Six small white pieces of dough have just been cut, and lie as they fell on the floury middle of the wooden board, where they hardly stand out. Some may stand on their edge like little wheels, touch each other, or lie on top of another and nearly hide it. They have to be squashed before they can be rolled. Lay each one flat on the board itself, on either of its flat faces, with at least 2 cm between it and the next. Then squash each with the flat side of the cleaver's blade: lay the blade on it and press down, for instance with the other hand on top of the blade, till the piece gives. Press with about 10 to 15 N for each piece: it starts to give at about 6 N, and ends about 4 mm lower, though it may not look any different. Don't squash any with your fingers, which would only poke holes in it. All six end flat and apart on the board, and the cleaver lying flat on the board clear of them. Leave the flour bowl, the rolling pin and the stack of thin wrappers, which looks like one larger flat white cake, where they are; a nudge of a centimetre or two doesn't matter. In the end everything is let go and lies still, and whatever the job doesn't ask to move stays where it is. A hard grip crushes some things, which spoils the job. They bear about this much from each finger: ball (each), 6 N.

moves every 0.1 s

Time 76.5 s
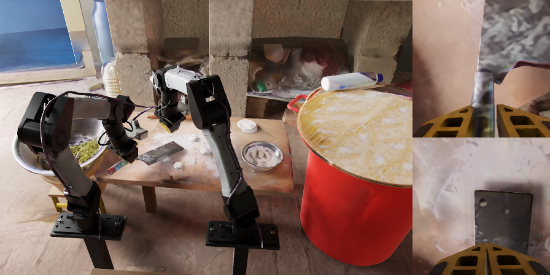C538 R466685503493599511571512431000 L431693472511598517581501442016

R520484505 L529477529509499495490
R533501510498500497500 L541486535509497495490
R537504516 L548492538508496494490
R534505518501500498500 L547494540509494493490
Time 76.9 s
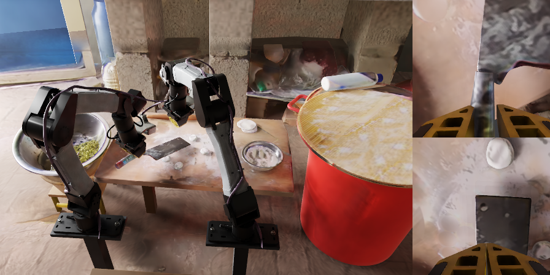C538 R473683506494599510570511430000 L438691474509598516581502442016

R526507515 L542492539510493493490
R515513510 L534496536511494492490
R509517506 L529500534511495492490
R505519504 L524504531511497492490
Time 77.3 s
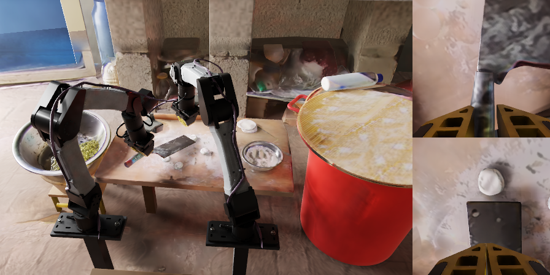C538 R481686510495599511570511430000 L444692478507598517584503447016

R504518504 L523504530510498492490
R502514505 L523504529510499492490
R503513505 L523505527510499492490
R504512505 L523505526510500492490
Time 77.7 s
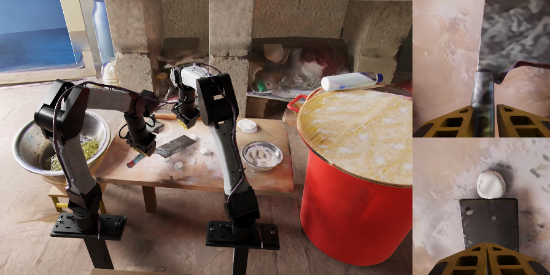C538 R481689511495599511571511431000 L445693479507598518585504448016

R505513504 L522506525510500492490
R504512503 L521506524509500492490
R503510503 L519505523509500493490
R502507502 L519502523508501493490
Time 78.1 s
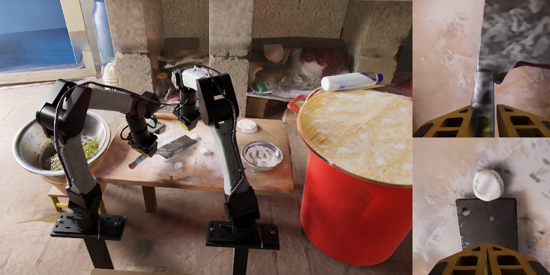C538 R482691511495599511571511431000 L446695480507598519586503449016

R502505502 L518501522509501493490
R502505501 L518501522508501493490
R502505500 L518500522509501493490
R503505500 L517500521508501493490
